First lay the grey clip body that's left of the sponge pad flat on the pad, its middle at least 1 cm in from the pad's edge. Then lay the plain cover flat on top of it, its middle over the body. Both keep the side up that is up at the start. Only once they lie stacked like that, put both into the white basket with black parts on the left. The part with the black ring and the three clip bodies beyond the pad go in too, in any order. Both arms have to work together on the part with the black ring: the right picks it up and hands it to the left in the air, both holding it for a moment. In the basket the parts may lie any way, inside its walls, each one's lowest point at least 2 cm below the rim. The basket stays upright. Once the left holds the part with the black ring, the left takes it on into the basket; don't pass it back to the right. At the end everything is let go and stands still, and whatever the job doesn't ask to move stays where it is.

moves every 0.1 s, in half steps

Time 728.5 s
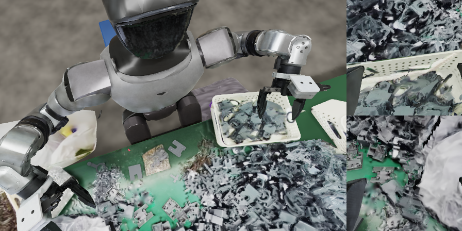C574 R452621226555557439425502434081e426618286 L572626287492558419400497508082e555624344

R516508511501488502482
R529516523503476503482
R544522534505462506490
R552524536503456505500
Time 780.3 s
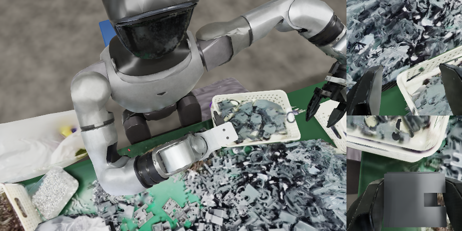C574 R536643273549584521540499408045e477607251 L599626284472557423406499534049e571587334

R549498531499498504490e557470511
R565494548501494502490
R544500534
R541502531
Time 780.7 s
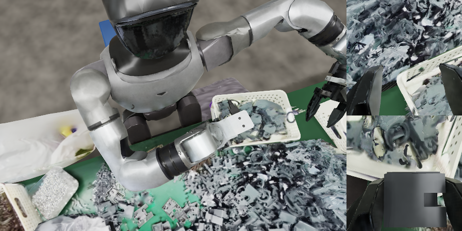C574 R546642280548585521542499409045e488603254 L599626284472557423406499534049e571587334

R546502541499498502490
R556500556
R538502532498498501490
R539508530
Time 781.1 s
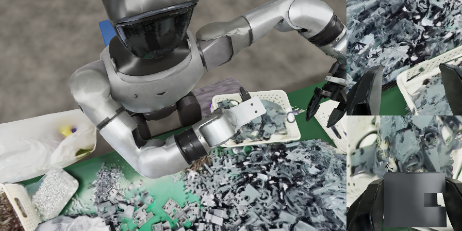C574 R553641288547585524545500411045e496601259 L599626284472557423406499534049e571587334

R546512541498496499490
R556514556
R539512530
R532534518
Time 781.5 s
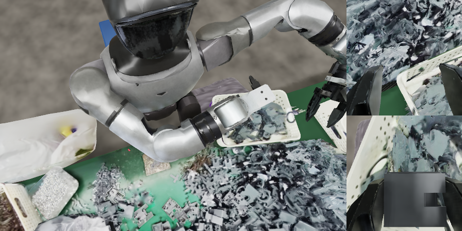C574 R562643297546585524546500411045e503600268 L599626284472557423406499534049e571587334

R529552515
R531560522496498499490
R524550511
R518544503
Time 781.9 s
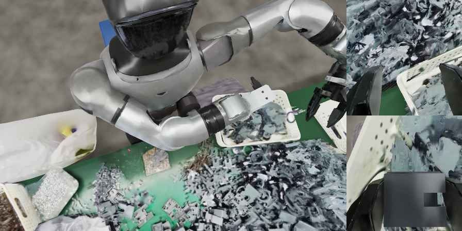C574 R566652300547585524547500412045e506602274 L599626284472557423406499534049e571587334

R510540501
R508536500
R506530502
R504526501
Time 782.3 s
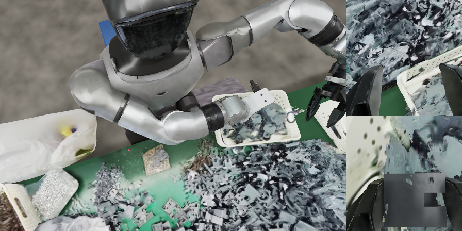C574 R568657300547585524546499411045e507603277 L599626284472557423406499534049e571587334

R502522501
R501522502
R503520503
R503520503
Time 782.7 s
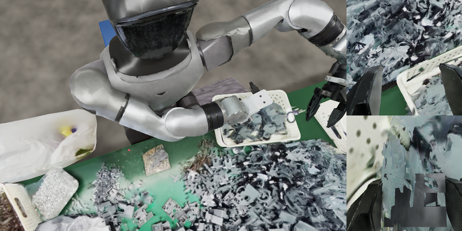C574 R568660300547585524546499411045e507605279 L599626284472557423406499534049e571587334

R500514500498498501515
R498510499498498501515
R498506501498498501512
R498506499
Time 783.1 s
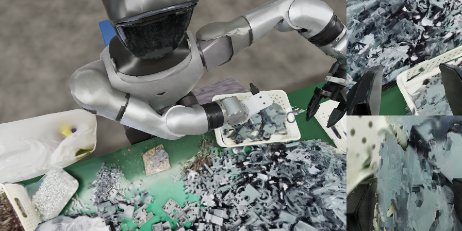C574 R569661300547585524546500411058e507605280 L599626284472557423406499534049e571587334

R497506503
R497504503
R499504502
hold
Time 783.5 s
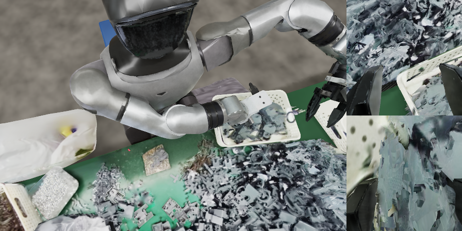C574 R569662300546586523546499411058e507605281 L599626284472557423406499534049e571587334

hold
hold
hold
R492466500
R485432495
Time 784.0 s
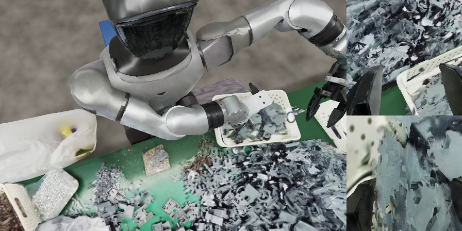C574 R568661300546586522547498412058e507605280 L599626284472557423406499534049e571587334

R468402488
R455394483
R448420466504504501500
R445450459504508499500
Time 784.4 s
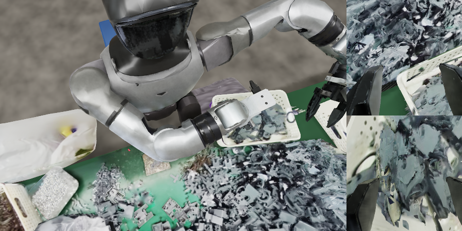C574 R561645293547586521544498410058e502600266 L599626284472557423406499534049e571587334

R444470456504510499500
R446478449502510499500
R446484449502510499500
R445488446501510498500
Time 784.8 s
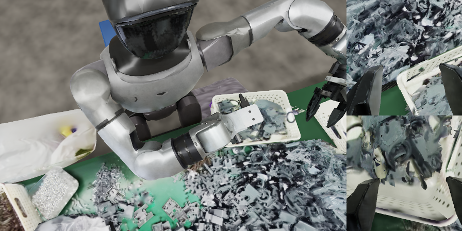C574 R551643282548586518537499407058e493604258 L599626284472557423406499534049e571587334

R465488469501506498500
R463490468501506496500
R456494460503510497500e445496469
R443496448501514498500e429496464
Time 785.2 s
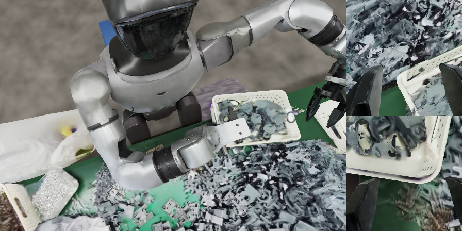C574 R543643276549586516532499405058e485606253 L599626284472557423406499534049e571587334

R465494471501508498500
R462496480503508497500
R449498466501516496500
R436498456501522496500
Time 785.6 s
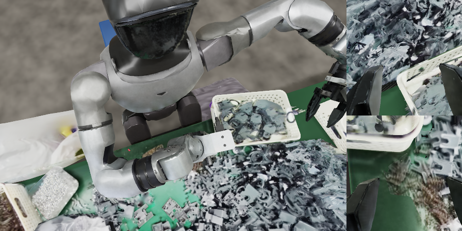C574 R534645269549586512525499403058e475606250 L599626284472557423406499534049e571587334

R462492474500512494500
R461494476500512494500
R451498469499516496500e432494499
R435500458499522496500e413490504
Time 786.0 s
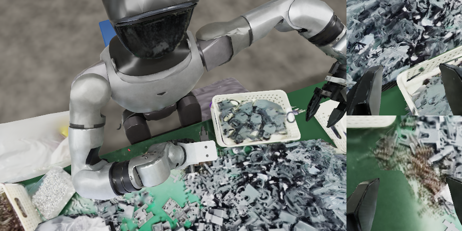C574 R523646262551586506513499401058e461608250 L599626284472557423406499534049e571587334

R461494476500514494500
R462498480500512494500
R453498467498518493500
R434502455495522496500
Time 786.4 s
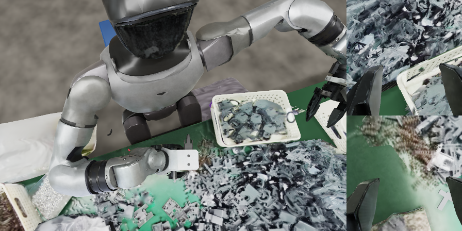C574 R512648259551586502502501400058e449607252 L599626284472557423406499534049e571587334

R462494468495514494500
R463494468495514494500
R451498462495518494500
R433502453495522496500
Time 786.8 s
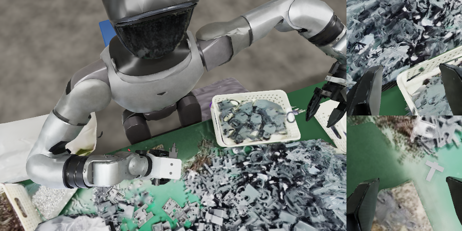C574 R504650255552586498494502400058e440606257 L599626284472557423406499534049e571587334

R462494466493514494500
R463494462493514494500
R451498461495516494500
R429502450494522498500
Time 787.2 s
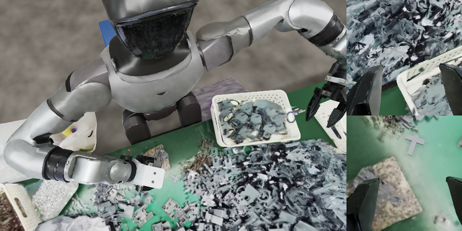C574 R494651250552585493484502401058e430602263 L599626284472557423406499534049e571587334

R459494461493514496500
R459494461493514496500
R448500457493518496500
R428504447492524498500e471472541
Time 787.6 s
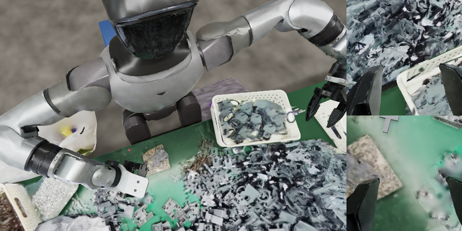C574 R485653245551585488473502404058e425597270 L599626284472557423406499534049e571587334

R456496458493516496500
R455492453490514497500
R445494452492516500500
R436500454492518500500
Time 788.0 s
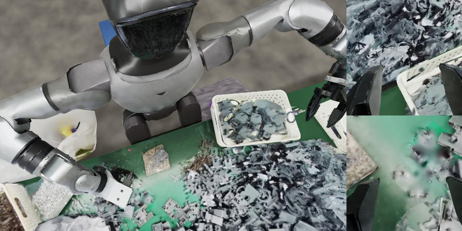C574 R474655239551584481462502407058e422593275 L599626284472557423406499534049e571587334

R450496458492516500500
R457494462492514500500
R463494468494512500500
R466496473496510501500
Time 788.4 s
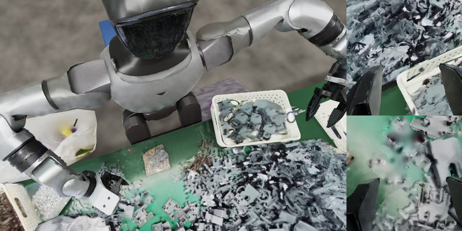C574 R467655235550583476455501410058e421592276 L599626284472557423406499534049e571587334

R472494475495508503500
R473494477495506503500
R475494480495506503500
R475494480495506503500
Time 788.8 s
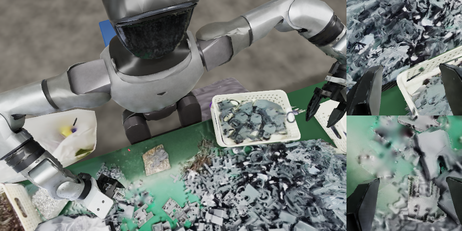C574 R465656234550583474453501412058e421591277 L599626284472557423406499534049e571587334

R477494481495506503500
R478494481495506503500
R484494485495504503500
R487492486
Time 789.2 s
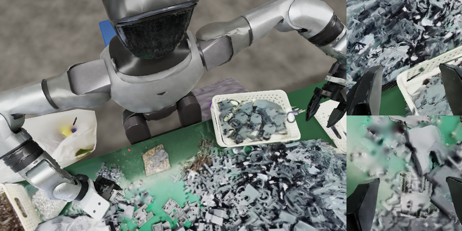C574 R462656232549583473451501413058e421591277 L599626284472557423406499534049e571587334

R491492489
R491492489
R491492489
R491492489
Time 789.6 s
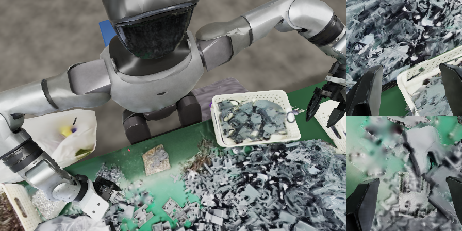C574 R462656232549583472451500413058e421591277 L599626284472557423406499534049e571587334

R494494492
R495496494
R497498497
hold
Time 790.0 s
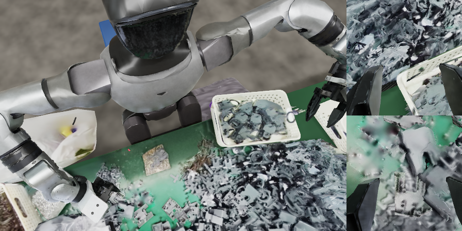C574 R461655231548583471450499413058e421591277 L599626284472557423406499534049e571587334

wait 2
R493522502502496501500
R486542504502494501500
R488548505500494500500
R493538504
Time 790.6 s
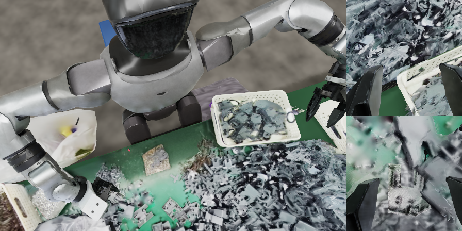C574 R460660231549583472452499412058e421595277 L599626284472557423406499534049e571587334

R498530506
R499528504
R501524502
R503520503
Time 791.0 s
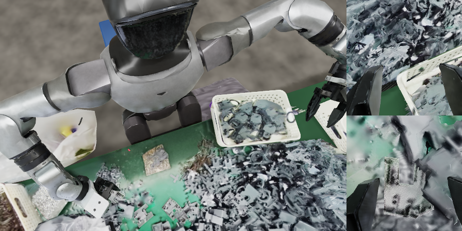C574 R459665231549583472452498412058e421599278 L599626284472557423406499534049e571587334

R503516505
R503512503
R505508504502498501460
R505504504502498501460
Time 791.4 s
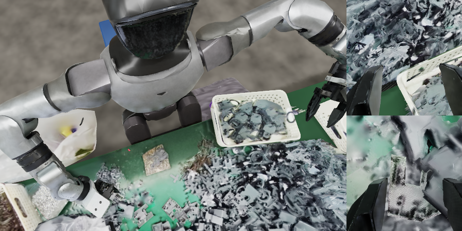C574 R459666231549583472453498412043e421600277 L599626284472557423406499534049e571587334

R502506507502498501460
R504504507502498499460
R504504507502498499460
R502504507502500499460
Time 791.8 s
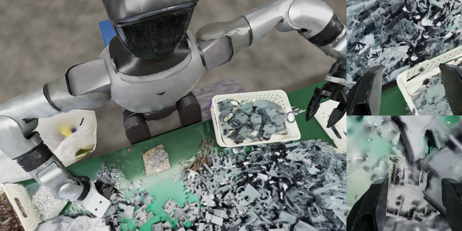C574 R459666231549583472453498412042e421600277 L599626284472557423406499534049e571587334

R501482504
R501460504
R504440501
R508430494
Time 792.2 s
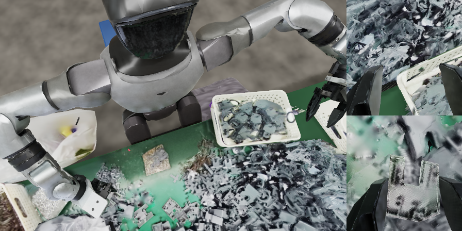C574 R458660232548584474454499411042e421595278 L599626284472557423406499534049e571587334

R509452497
R510474495
R508488494
R500492492
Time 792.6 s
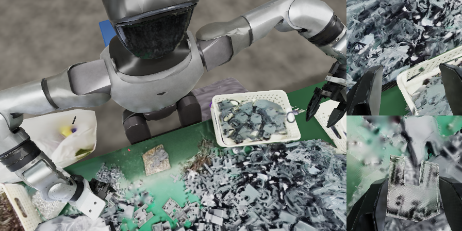C574 R459657232549583474454500411042e420591278 L599626284472557423406499534049e571587334

R500492492
R500492492
R500494494
R501496496
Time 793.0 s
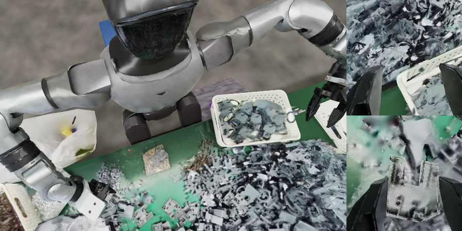C574 R459656232549583473453499412042e420590278 L599626284472557423406499534049e571587334

hold
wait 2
R526494512500492500490
R553490526500486500490
R555492531500484500490
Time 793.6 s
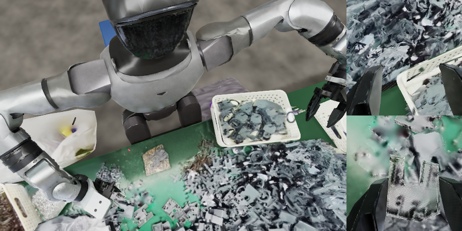C574 R463654232550582474456498410042e421590277 L599626284472557423406499534049e571587334

R558494536502484501490
R565494540502482501490
R574492547504480501490
R549500539506486502490
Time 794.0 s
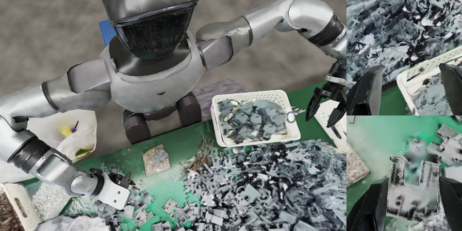C574 R476651238554582479467497406042e422593275 L599626284472557423406499534049e571587334

R547500539506486502490
R556498542504484501490
R572492546502480501490
R545500538503486503490
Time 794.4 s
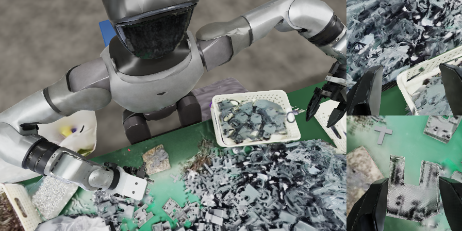C574 R487649243556581484476497403042e425598270 L599626284472557423406499534049e571587334

R544502540505484506490
R555498541503482503490
R571492548504478501490
R541502539505486506490
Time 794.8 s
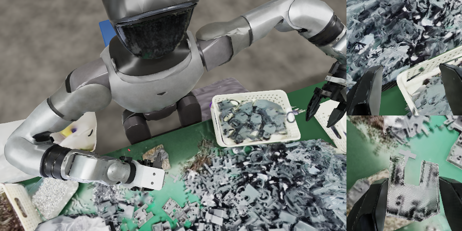C574 R497648248558581488484497401042e430603265 L599626284472557423406499534049e571587334

R541502539505484506490e545536469
R551498540503482505490e558538467
R570490546502478501490
R541496529499486504490
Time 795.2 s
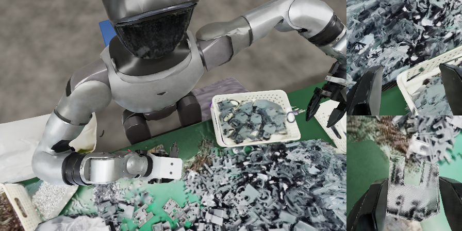C574 R507646253559581495494498400042e439609258 L599626284472557423406499534049e571587334

R540502535503484505490
R552496536501482504490
R570492546501478502490
R542500533503484505490
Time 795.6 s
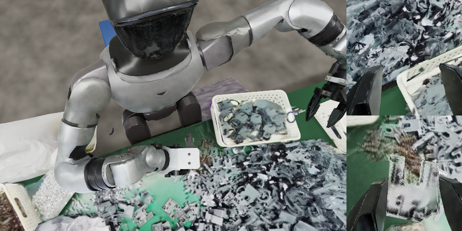C574 R518644260559581501504498400042e452611253 L599626284472557423406499534049e571587334

R542502533501484504490e554488480
R552496536499482504490e564484481
R571492548500478500490
R546500535501484502490
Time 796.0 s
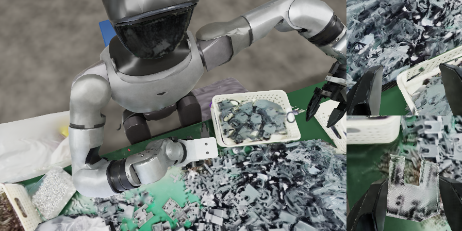C574 R527643265558581506513498401042e462609250 L599626284472557423406499534049e571587334

R545500530501488502490
R556496537499486502490
R571494548498482499490
R547498531498488501490
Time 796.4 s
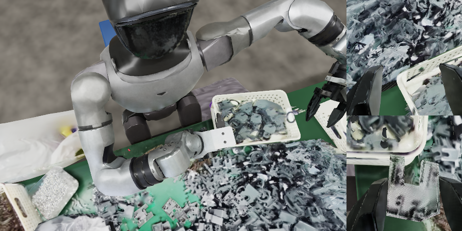C574 R537642271557581512521500402042e474608251 L599626284472557423406499534049e571587334

R545500530498490501490
R556500537498488501490
R571498550498486499490
R547500531496492499490
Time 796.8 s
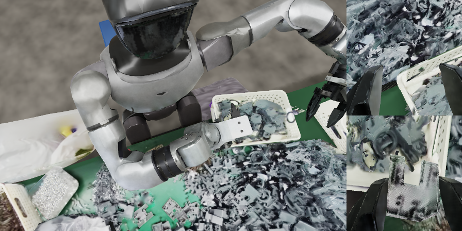C574 R546642278556582516527500404042e484606253 L599626284472557423406499534049e571587334

R545504530496492499490
R555506539496488499490
R569506550496486499490
R547506531496490501490
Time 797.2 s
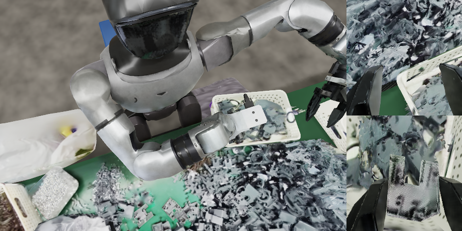C574 R557642285555582519532500405042e494604259 L599626284472557423406499534049e571587334

R541526525496494501490
R539542524496494499490
R543548530496492499490
R534540518496494499490
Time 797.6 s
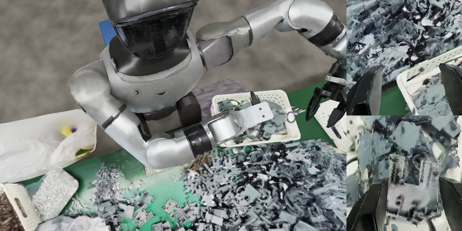C574 R563649289554582520534501406042e499604264 L599626284472557423406499534049e571587334

R524536511494496498490
R516532509494496498490
R510530509496496499490
R508526509496496499490
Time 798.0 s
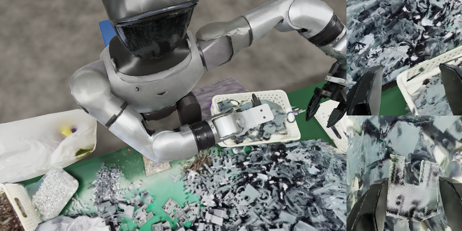C574 R566654289554582519533500406042e501605268 L599626284472557423406499534049e571587334

R507522511496494499490
R507518512496494499490
R505516512496494499490
R504518514496494499490
